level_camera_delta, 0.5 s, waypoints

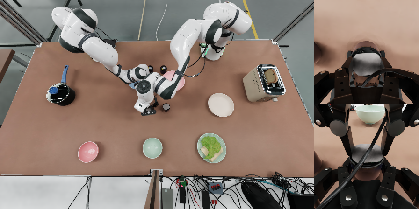R -71 919 278, 15 37 -92, -99 0 -16, 60. L -72 877 279, -1 100 0, -99 -1 -15, 49. Camera 940, -1 94 33, 100 1 0

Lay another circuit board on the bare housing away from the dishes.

R500500500500500500485 L503493499499500499489
